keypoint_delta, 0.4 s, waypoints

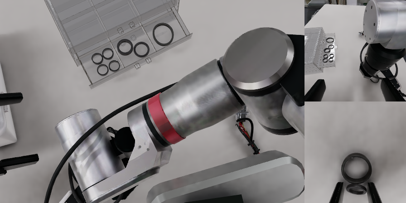R -78 833 61, 0 100 0, -75 0 66, 35. L -199 643 109, 82 52 25, 31 -4 -95, 88. Camera 848, 0 97 23, 100 0 0

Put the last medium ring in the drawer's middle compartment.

R500450520494500511506500489
